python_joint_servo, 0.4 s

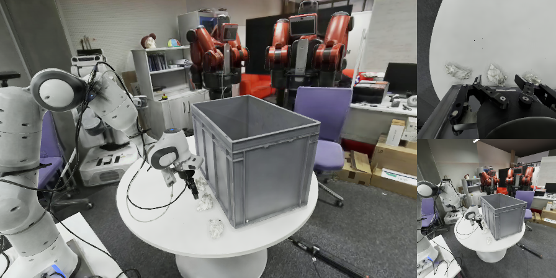R joints -12 21 -1 -132 -3 163 14, 552 -126 101, 14 -7 -99, 40 92 -1, 87. Camera 57 -757 742, 64 65 -41, 68 -73 -7
arm.servo_j([-0.211, 0.369, -0.010, -2.300, -0.060, 2.840, 0.248])
arm.gripper.move(0.087)

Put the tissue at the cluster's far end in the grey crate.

arm.servo_j([-0.187, 0.446, -0.033, -2.238, -0.081, 2.871, 0.275])
